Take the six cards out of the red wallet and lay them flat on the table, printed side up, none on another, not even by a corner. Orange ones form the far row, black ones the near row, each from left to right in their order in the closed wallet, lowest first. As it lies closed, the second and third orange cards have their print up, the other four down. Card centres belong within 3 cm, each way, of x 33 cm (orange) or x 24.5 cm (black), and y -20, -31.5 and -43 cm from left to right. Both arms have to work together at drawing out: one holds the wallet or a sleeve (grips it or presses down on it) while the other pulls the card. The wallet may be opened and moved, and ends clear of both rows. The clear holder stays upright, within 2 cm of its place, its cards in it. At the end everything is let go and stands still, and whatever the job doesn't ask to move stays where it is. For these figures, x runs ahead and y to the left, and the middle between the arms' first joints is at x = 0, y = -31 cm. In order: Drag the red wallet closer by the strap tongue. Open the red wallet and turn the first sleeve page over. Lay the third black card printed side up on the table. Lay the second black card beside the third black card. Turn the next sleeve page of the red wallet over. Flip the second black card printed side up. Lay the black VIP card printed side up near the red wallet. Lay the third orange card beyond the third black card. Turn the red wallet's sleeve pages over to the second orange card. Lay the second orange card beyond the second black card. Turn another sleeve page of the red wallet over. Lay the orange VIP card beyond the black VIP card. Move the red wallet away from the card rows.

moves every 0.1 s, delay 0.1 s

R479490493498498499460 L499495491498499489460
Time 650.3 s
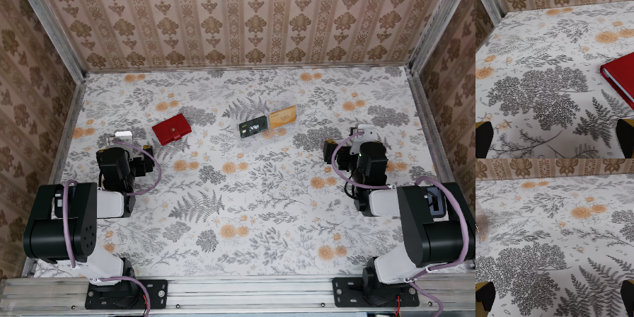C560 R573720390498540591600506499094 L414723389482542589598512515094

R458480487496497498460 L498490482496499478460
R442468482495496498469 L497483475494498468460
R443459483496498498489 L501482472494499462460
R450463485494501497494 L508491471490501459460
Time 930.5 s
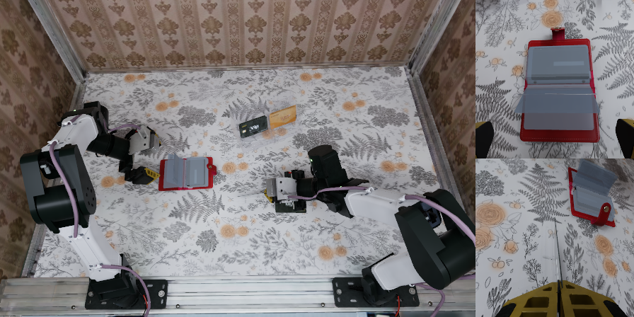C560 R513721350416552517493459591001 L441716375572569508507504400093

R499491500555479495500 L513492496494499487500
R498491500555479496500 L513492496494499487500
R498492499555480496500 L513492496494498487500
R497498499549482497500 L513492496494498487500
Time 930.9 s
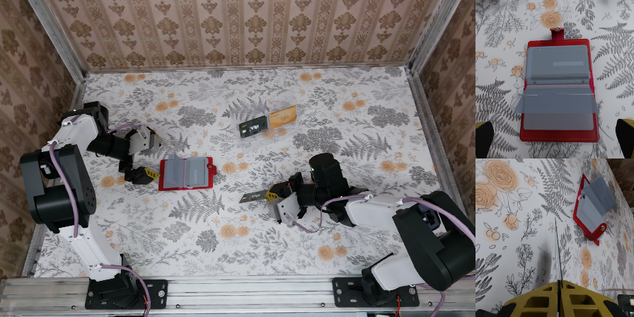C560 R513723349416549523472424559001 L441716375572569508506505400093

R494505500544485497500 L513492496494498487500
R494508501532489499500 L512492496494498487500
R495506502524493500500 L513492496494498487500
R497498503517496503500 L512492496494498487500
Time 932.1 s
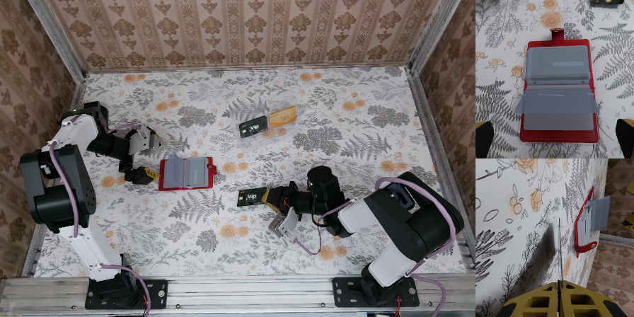C560 R511729350414542529460409515000 L441716375572569508506505400093

R502497496 L511493496494498488500
R502497496 L510494498495499490500
R501497496 L508494499496499491500
R502497496 L508495500497499492500
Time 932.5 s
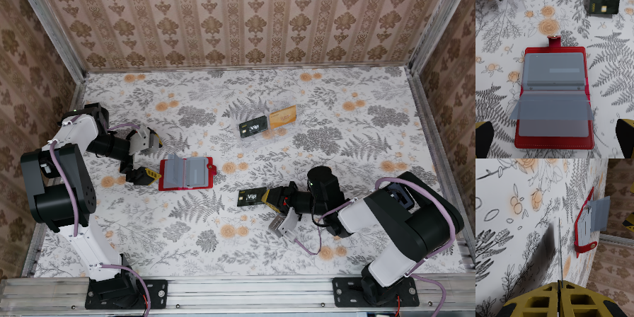C560 R511729350414542529460409515000 L442716374575566506507501400093

R502497496 L507495500498499492500
R502497496 L507495500498499492500
R502497496 L507495500498499493500
R502497496 L507495499498499493500
R501496497 L507495500498499493500
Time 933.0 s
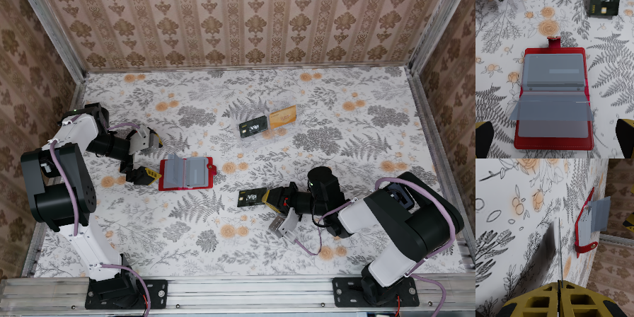C560 R511729350414543529460410515000 L442716374575566506507501400093

R499495498 L507495499498499493500
R498494499 L507495500498499493500
R499495499 L507495500498499493500
R499496499 L507495500498499493500
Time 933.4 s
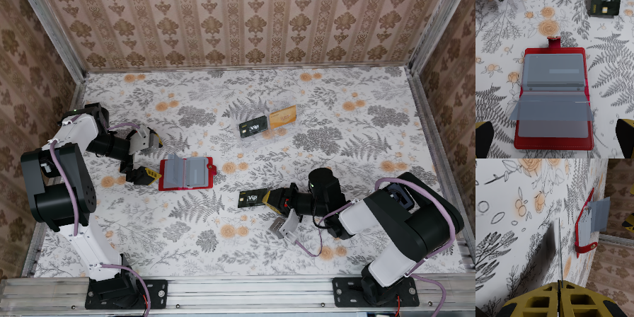C560 R512729350414542529461409514000 L442716374575566506507501400093

R499496499 L507495500498499493500
R499496498 L507495500498499493500
R500496499 L507496499498499493500
R500496499 L505497500498499495500
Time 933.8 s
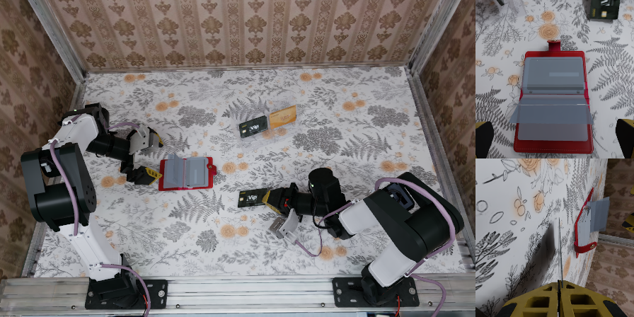C560 R512729350414542529461409514000 L443715374577564506507500400093

R499496498 L503498500499499497500
R499496498 L502499500
R499496498
R500496499
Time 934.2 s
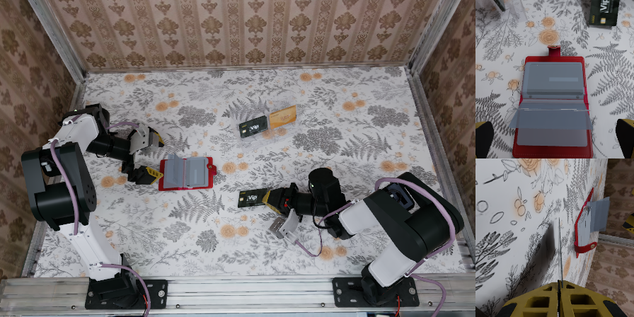C560 R512729350414542529461409514000 L443714374578562506508500400093

R499496498
R500498497
R500499495
R500500494
R500501493
R499500495
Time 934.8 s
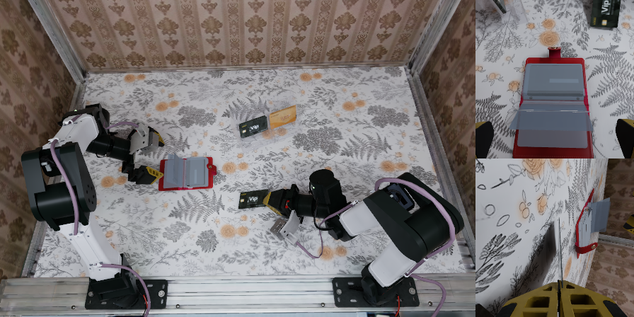C560 R512729349414542529461409514000 L444714374579561506508500400093

R499499497
hold
hold
hold
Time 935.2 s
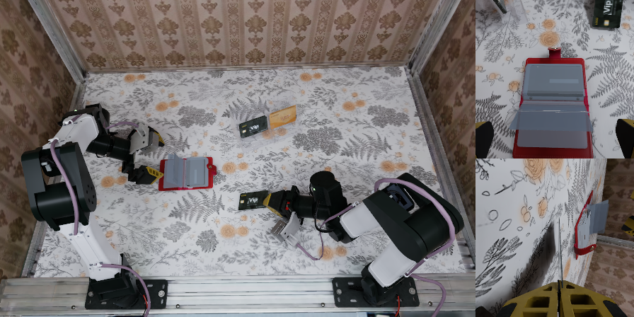C560 R512729348414541529461409513000 L444714374579561506508499400093

hold
hold
hold
hold
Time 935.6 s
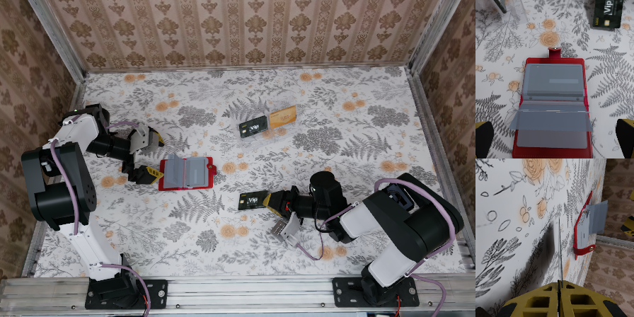C560 R512729348413541529461409513000 L444714374579561506508499400093

hold
hold
R499503500498501499514
R499505500498501497508
R500507500498501496500
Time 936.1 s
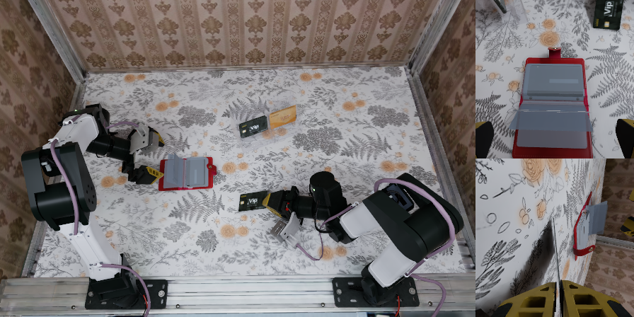C560 R512729347413541529462409513007 L444714374579561506508499400093

R501509502497501494500
R505509502497501494500
R507508501498501494500
R509504501500501496500
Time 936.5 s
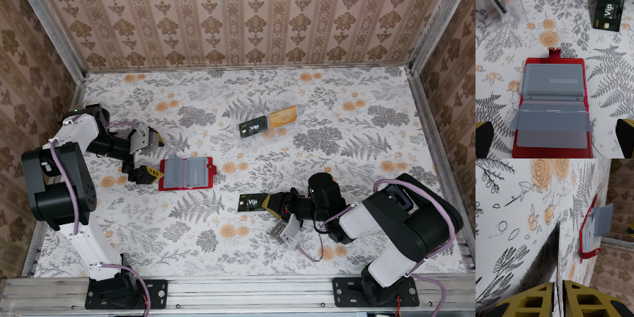C560 R512731346414543528459410516007 L444714374579561506508499400093

R511501501501500497500
R513498500501500497500
R514496498500500496500
R512491494499498496500
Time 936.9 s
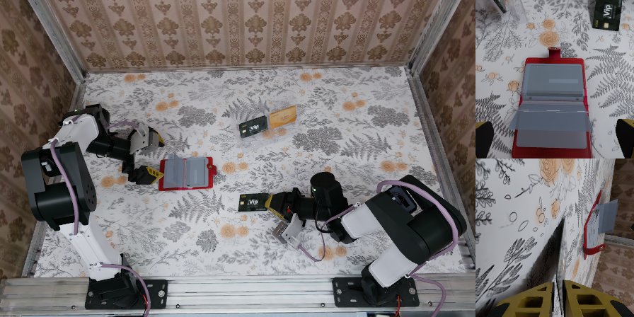C560 R514731347416545529458411516007 L444714374579561506508499400093

R512488493498498496500
R512487492497498495500
R511486492497498494500
R508491494497497495500
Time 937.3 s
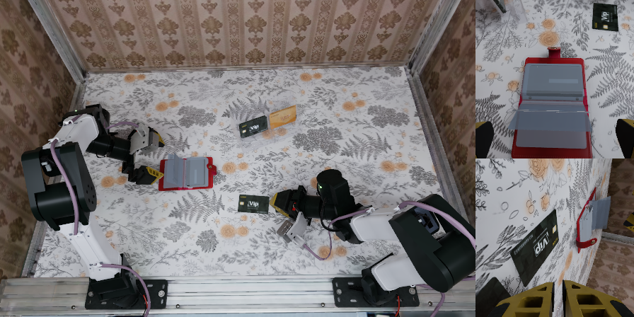C560 R517726346416546530457411515007 L444714374579561506508499400093

R505495498497497496500
R503500499497498497500
R501499499498498498500
R500497500
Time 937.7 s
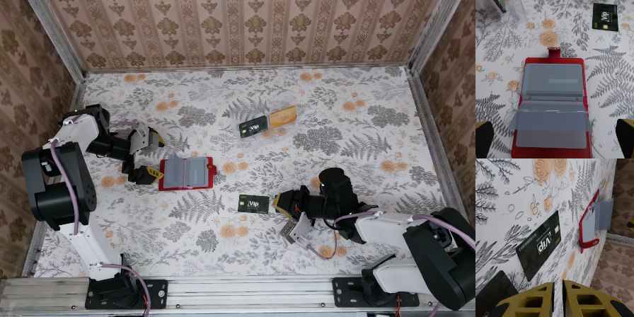C560 R519725345418549529454413517007 L444714374579561506508499400093

R500495501
R500495501
R500495501
R499495502
R499495502
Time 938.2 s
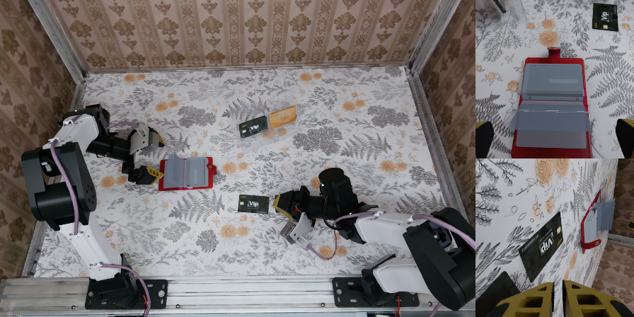C560 R519726344418550528454413518007 L444714374579561506508499400093

R499495502
R500495502
R500495502
R500488502489505502539 L500500500500500500487
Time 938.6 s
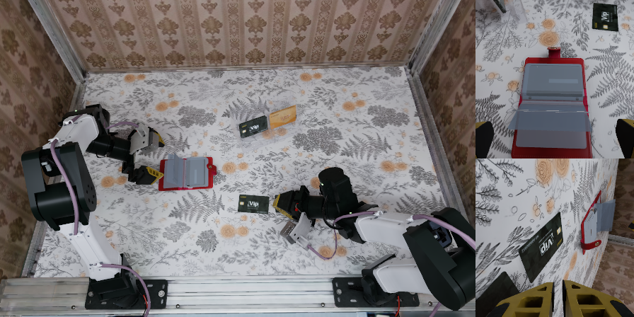C560 R519726344418550528453413518007 L444714374579561506508499400093

R500481502477512505539 L500500500500500500487
R499474502467518507521 L500500500500500500492
R500475501461521508500
R496487507455522506500
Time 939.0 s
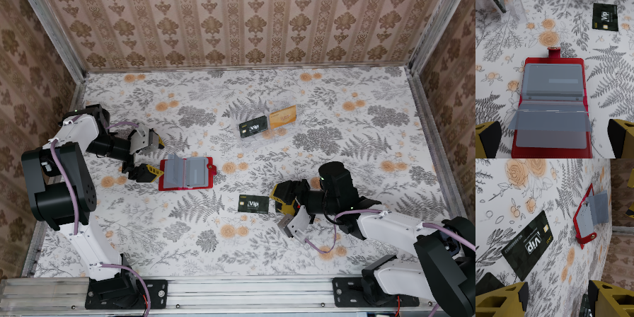C560 R518720346418550528461415536045 L444714374579561506508499400081

R491496514451522504500
R485502523450521503500 L501500500
R482506527449520503500 L502500500
R481506527449520503500 L509503501500501497500
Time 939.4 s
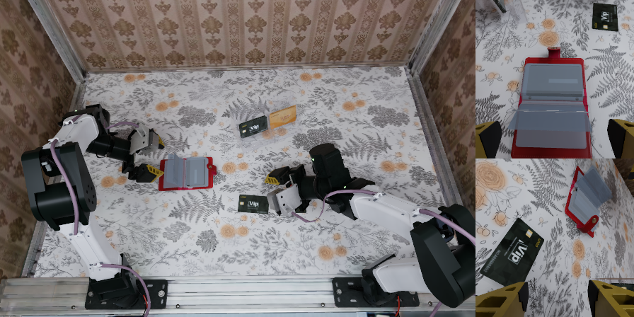C560 R514717353420556523476436573045 L444714374579561506508499400081

R480504527450520504500 L516505503501502494500
R474508527456516504500 L524508505501502492500
R467513526461512504500 L530509506502503490500
R458521525468506505500 L528508507502502492500
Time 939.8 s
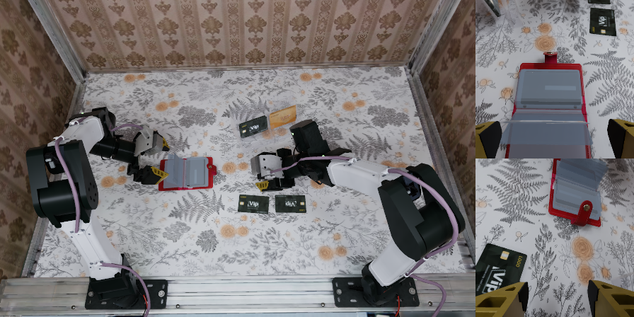C560 R505719365421560513493471595045 L448717374582558503506497400081

R450525525475502505500 L525508509503500494500
R446524521481499506500 L522509509503499497500
R446520522485498506500 L521509508503499498500
R457513515491499506500 L514505509504499498500
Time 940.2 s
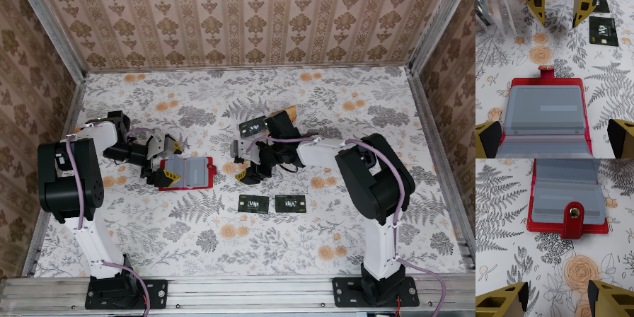C560 R491729373420560500497495600045 L455721374584554501504496400081

R467508509495499505500 L508500509504499498500
R476506501497500504500 L503497508503499499500
R477506501499499503500 L503497506
R478505503500500503500 L503497505
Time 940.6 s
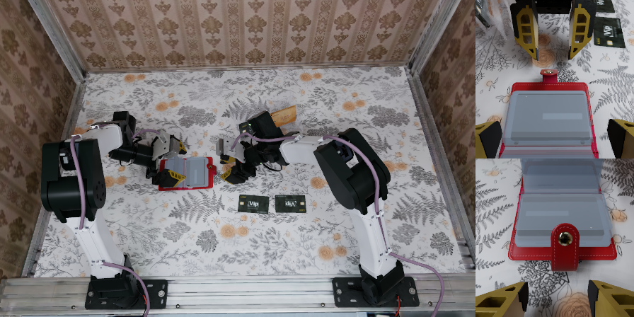C560 R482733375419558497497501600045 L458723374584554502505497400081

R479504504 L503497505
R481502505 L503497504
R482502506 L503497504
R487502507 L503497504
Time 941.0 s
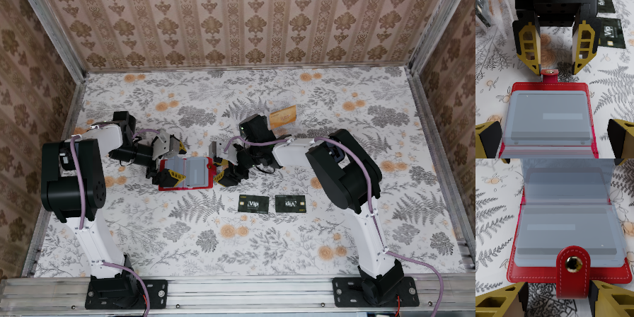C560 R476735374418557495495502600045 L458723375584554503505496400081

R491502507 L503497504503500499500
R495503506 L503497504503500499500
R496502507 L502497504
R496502506 L502497502
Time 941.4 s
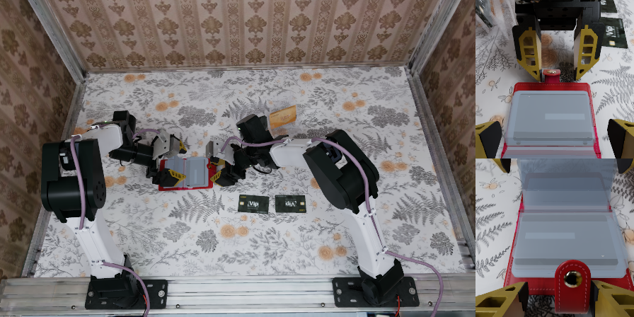C560 R475735374417556495496502600045 L458723375584554503506497400081

R496502506 L502497502
R496503506 L503497502
R496502506 L502497502
R496502506 L502497502
R496502506 L502497502
R496502506 L502497501
R496503506 L502497501
R496502505 L502497501
